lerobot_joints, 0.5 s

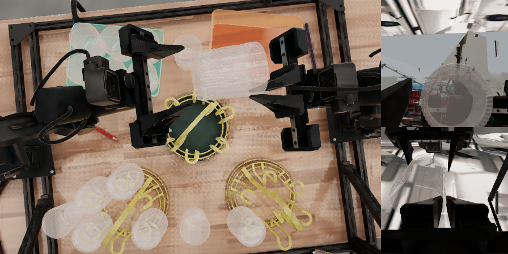R joints -15 63 35 52 -14 7, 55 -98 405, 1 92 39, -100 0 1, 4. L joints 23 93 52 76 12 -10, 88 11 417, 1 -84 55, -100 -1 1, 79. Camera 0 9 799, 4 -1 -100, -11 -99 1
{"right_j1.pos": -14.8, "right_j2.pos": 63.2, "right_j3.pos": 35.1, "right_j4.pos": 52.1, "right_j5.pos": -13.6, "right_j6.pos": 6.9, "right_grip.pos": 6, "left_j1.pos": 22.7, "left_j2.pos": 93.3, "left_j3.pos": 51.8, "left_j4.pos": 76.4, "left_j5.pos": 12.4, "left_j6.pos": -9.7, "left_grip.pos": 99}

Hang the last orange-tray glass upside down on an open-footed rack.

{"right_j1.pos": -14.8, "right_j2.pos": 63.1, "right_j3.pos": 35.1, "right_j4.pos": 52.7, "right_j5.pos": -13.8, "right_j6.pos": 6.9, "right_grip.pos": 0, "left_j1.pos": 22.7, "left_j2.pos": 93.4, "left_j3.pos": 51.9, "left_j4.pos": 76.2, "left_j5.pos": 12.4, "left_j6.pos": -9.7, "left_grip.pos": 100}
